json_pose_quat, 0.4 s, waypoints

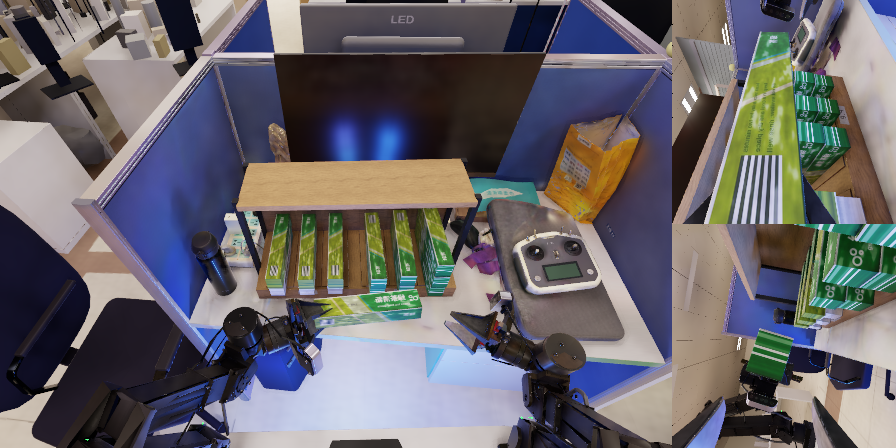R 226 -189 187, 52 86 2, 16 -7 -99, 58. L 253 65 187, 40 -92 -2, -14 -4 -99, 34. Camera -84 36 849, 66 1 -75, -1 -100 -3
{"right": {"position": [0.226, -0.189, 0.187], "rotation": [0.669, -0.688, 0.130, -0.250], "gripper": 0.058}, "left": {"position": [0.253, 0.065, 0.187], "rotation": [0.095, -0.196, 0.686, -0.694], "gripper": 0.034}}

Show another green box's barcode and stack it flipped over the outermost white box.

{"right": {"position": [0.258, -0.204, 0.179], "rotation": [0.567, -0.703, 0.100, -0.418]}, "left": {"position": [0.290, 0.103, 0.182], "rotation": [0.078, -0.428, 0.608, -0.664], "gripper": 0.000}}
